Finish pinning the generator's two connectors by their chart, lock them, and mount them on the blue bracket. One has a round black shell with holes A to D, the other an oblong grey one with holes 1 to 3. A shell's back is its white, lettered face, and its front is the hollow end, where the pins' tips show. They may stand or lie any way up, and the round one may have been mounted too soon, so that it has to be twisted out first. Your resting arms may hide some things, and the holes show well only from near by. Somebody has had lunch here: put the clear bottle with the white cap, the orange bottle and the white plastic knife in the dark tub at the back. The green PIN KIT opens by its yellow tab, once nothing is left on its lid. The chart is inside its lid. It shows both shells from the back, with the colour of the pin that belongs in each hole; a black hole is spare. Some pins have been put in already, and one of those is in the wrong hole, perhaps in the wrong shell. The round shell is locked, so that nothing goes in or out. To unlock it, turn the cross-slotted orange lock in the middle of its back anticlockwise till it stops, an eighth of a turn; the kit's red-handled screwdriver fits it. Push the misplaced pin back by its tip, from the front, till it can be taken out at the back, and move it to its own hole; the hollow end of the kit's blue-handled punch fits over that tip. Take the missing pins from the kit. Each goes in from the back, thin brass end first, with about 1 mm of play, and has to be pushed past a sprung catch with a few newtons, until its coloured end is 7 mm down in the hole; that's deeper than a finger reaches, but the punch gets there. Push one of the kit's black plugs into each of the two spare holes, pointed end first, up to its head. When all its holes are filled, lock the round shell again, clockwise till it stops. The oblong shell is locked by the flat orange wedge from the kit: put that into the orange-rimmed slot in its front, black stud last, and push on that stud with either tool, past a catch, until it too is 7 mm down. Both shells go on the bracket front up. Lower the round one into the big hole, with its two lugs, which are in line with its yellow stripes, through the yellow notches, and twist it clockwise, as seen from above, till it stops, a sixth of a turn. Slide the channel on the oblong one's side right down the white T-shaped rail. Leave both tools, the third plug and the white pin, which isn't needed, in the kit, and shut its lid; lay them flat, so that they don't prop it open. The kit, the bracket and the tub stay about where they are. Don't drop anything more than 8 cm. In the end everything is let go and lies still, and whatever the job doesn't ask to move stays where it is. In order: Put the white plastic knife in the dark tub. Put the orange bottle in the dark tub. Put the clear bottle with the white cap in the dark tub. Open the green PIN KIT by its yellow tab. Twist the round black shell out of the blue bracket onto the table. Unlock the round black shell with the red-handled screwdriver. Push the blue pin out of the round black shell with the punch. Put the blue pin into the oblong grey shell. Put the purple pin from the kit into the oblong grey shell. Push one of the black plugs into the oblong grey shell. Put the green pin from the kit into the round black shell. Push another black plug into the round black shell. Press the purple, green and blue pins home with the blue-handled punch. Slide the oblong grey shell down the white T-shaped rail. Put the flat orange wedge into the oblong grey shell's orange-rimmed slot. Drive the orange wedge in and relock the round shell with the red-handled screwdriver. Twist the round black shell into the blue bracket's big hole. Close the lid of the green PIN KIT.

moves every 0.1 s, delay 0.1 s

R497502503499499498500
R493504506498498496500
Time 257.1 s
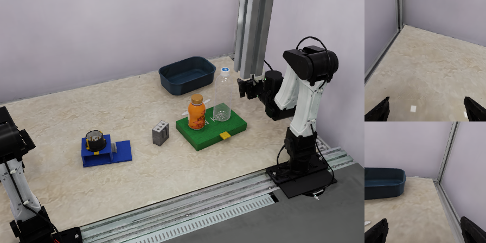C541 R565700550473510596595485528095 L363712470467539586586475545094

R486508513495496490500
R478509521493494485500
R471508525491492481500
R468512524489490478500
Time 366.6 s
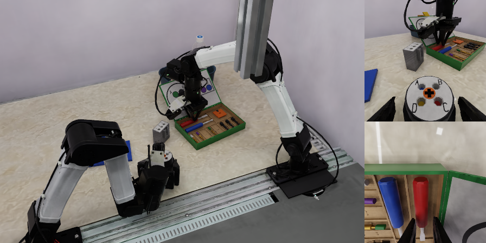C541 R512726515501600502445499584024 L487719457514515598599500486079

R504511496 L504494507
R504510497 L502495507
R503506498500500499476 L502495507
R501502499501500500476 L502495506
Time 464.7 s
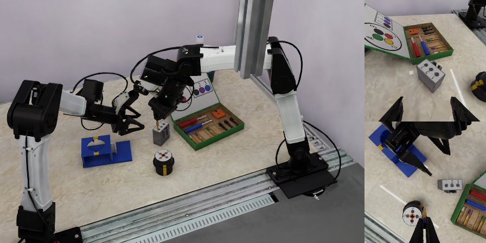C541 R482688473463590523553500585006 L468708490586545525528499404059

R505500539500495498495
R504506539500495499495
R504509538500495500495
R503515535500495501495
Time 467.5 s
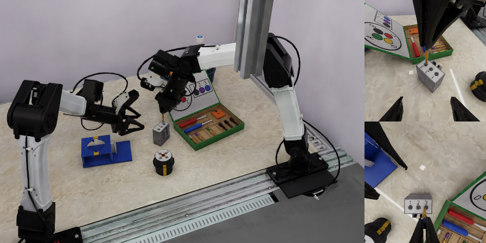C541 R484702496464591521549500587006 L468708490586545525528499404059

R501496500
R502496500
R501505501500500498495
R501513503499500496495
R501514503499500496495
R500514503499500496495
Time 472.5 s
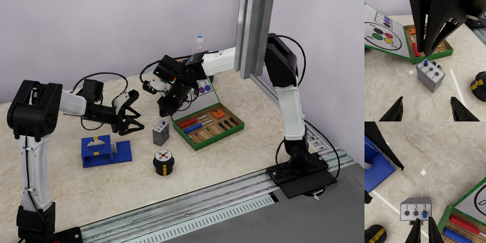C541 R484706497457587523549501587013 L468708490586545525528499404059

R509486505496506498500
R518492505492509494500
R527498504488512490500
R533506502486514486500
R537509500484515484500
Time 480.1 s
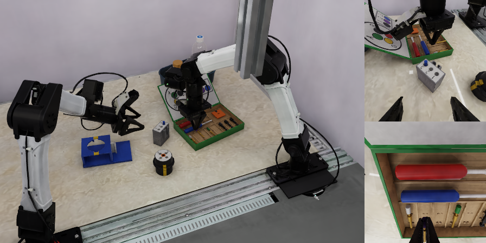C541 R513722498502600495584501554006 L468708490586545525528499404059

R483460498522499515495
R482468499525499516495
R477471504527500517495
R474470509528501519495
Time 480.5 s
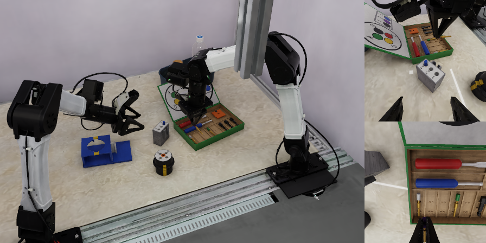C541 R511715494492599509582501557006 L468708490586545525528499404060

R472468511529501521495
R471465511529501522495
R470462511530502523495
R468460511530502524495
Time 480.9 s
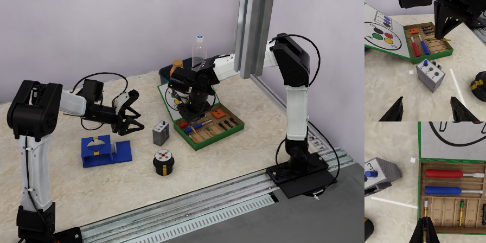C541 R507713494479593529581499559006 L468708490586545525528499404060

R469459511530502524495
R470458511530502525495
R470456511530503525495
R469453510530503526495
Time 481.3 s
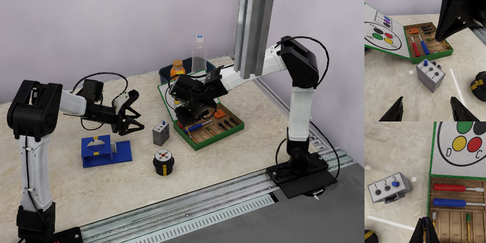C541 R501710493466581548580498560006 L468708490586545525528499404060

R469451509530502526495
R470449509530502526495
R471447508530502526495
R472445507529502527495
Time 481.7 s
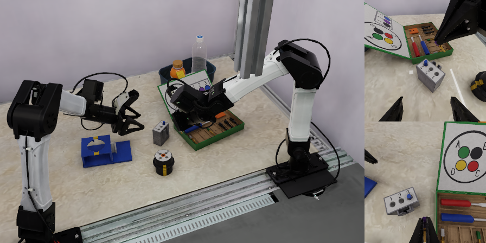C541 R495707494453562563579497561006 L468708490586545525528499404060

R473446506528502526495
R476451505526503524495
R477456504525503522495
R480460502523503520495
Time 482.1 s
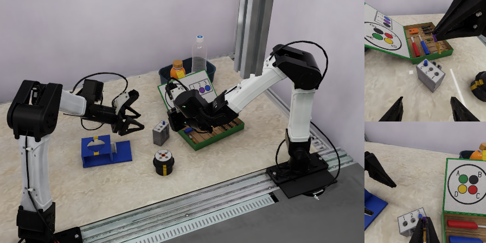C541 R489699494443537573578498562006 L468708490586545525528499404060

R482461501522503520495
R486464500518503518495
R489469500515503517495
R493478499510503513495
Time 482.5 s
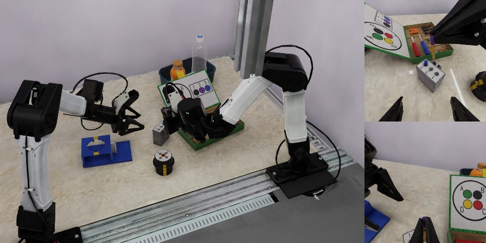C541 R484697494439518577578496562006 L468708490586545525528499404060

R496485499507502511495
R497492499504502508495
R498494499503502507495
R498495499503502506495
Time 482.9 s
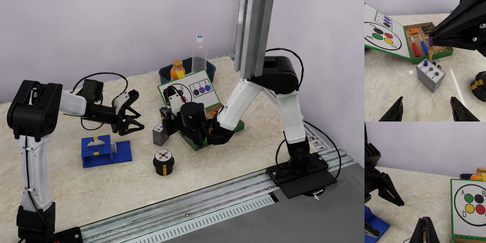C541 R483697494439511578578497562006 L468708490586545525528499404060

R498494498502502506495
R498495498502502505495
R498495498502502505495
R498495498502502505495
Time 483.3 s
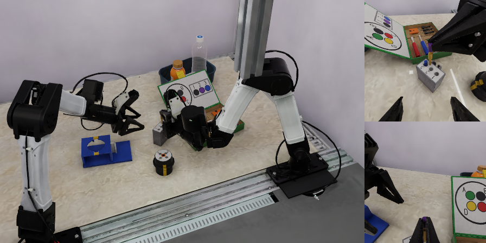C541 R483699495439509579579498562006 L468708490586545525528499404060

R498494498502501504495
R498492498502501504495
R498490498502501504495
R497490498502501504495
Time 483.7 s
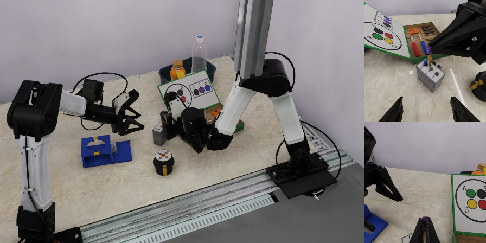C541 R484701495439509579579498561006 L468708490586545525528499404060

R497490498502501504495
R497490498502501504495
R497490498501501503495
R498490498501501503495
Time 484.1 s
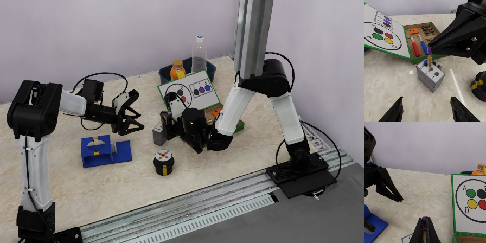C541 R484701495439508579579498561006 L468708490586545525528499404060

R498490498501501503495
R498490498501501503495
R498491499501501503495
R497492500
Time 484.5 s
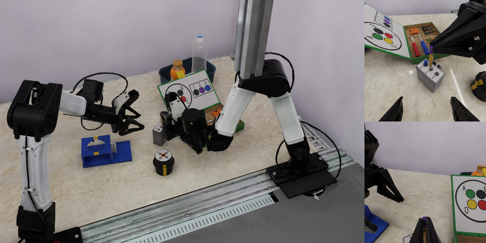C541 R484700494439507579579498561006 L468708490586545525528499404060

R497494501
R497495501
R498498500
hold
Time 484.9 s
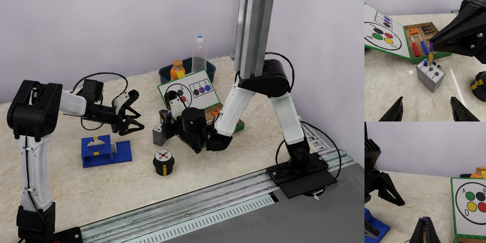C541 R483699494440506580580500561006 L468708490586545525528499404060

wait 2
R500510499500500497495
R500517498500500495495
R500519498500500495495
R500517498500500495495
R500510499
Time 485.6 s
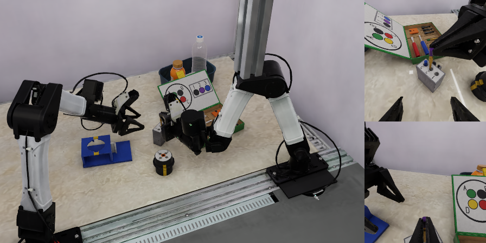C541 R483702494440507579580498561006 L468708490586545525528499404060

R501510499500500500495
R501513499
R501514499
R501514499500500501495
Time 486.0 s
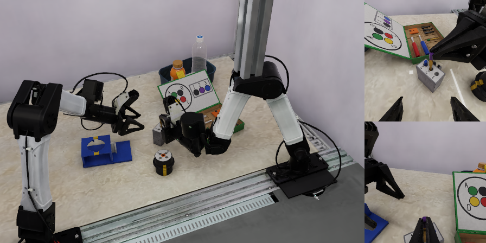C541 R483704494440507579580497561006 L468708490586545525528499404060

R502511500
R502511499500500502495
R502511499
R502511499500500502495
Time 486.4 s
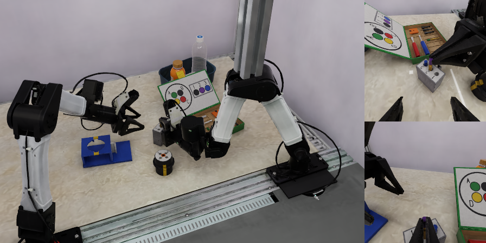C541 R483707494440506580580499560006 L468708490586545525528499404060

R502512499
R502511499
R502508499
R502504500
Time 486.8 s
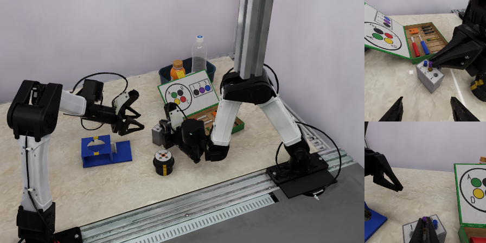C541 R483709494440505580580500560006 L468708490586545525528499404060

R502503500
R502504500
R502505500
R502505500
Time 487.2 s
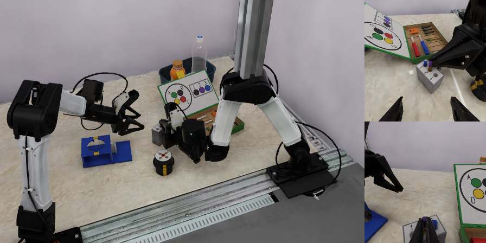C541 R483709494440505580580501560006 L468708490586545525528499404060

R502504500
R502504500
R502503500
R502503500
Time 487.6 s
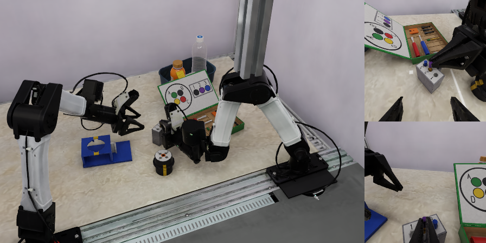C541 R483709494440505580580500560006 L468708490586545525528499404060

R501502500
hold
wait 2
R500500500500500500514
R500500500500500500507
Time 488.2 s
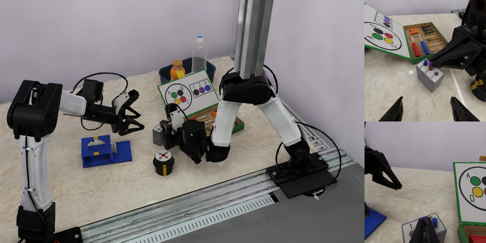C541 R483710494440505580580500560006 L468708490586545525528499404060

R500500500500500500505
hold
hold
hold
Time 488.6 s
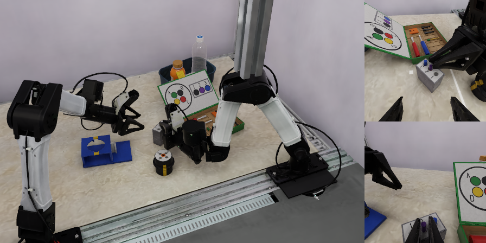C541 R483710494440505580580500560012 L468708490586545525528499404060

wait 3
R499483499500500505500
R499465500500500509500
R495460500500500511500
R491456500500500513500
R492461499500500511500
R492468499500500510500
R497473501498500507500
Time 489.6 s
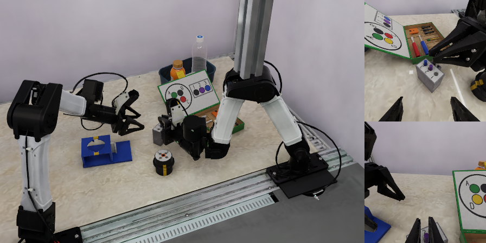C541 R482704494440502580580504560012 L468708490586545525528499404060

R500474503497500506500
R505477505493500502500
R511482507489500499500
R517490509486500494500
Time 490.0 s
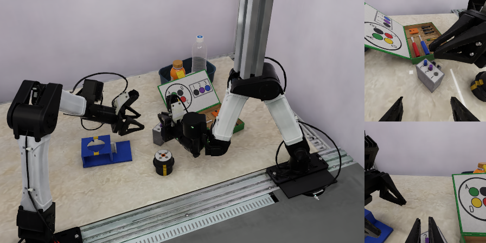C541 R483700494440503580580507560012 L468708490586545525528499404060

R521498510483500491500
R523505512482500488507
R525511511481500485507
R528515510480500483505
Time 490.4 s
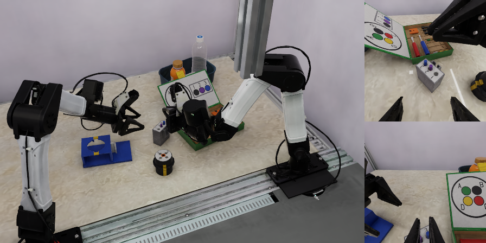C541 R487697496439517578580510560016 L468708490586545525528499404060

R529515510478499482500
R530512510477500482500
R530507510476500483500
R530504509475500484500
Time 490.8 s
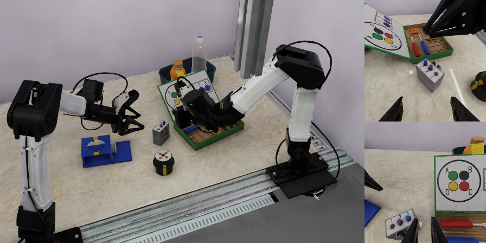C541 R496702499445541572581506558019 L468708490586545525528499404060

R532505508475499483500
R534506507474499483500
R535505505474499483500
R535503503474499483500
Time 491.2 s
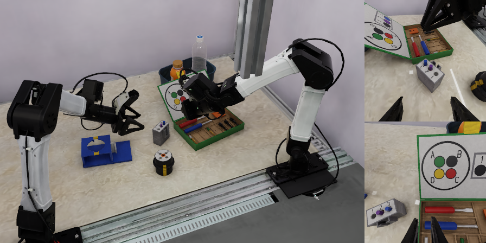C541 R504705504454565561582505557019 L468708490586545525528499404060

R535500502475499483500
R535499502475499483500
R536500502475498483500
R537505501474497481500
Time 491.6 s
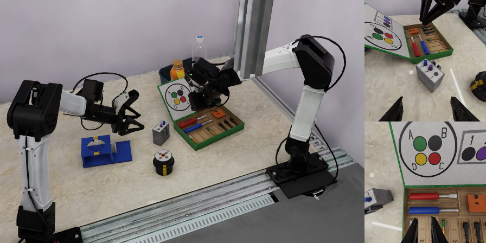C541 R513705507466583545584505554019 L468708490586545525528499404060

R538509500474497480500
R539508498473496480500
R539505498474496480500
R539503498474496481500
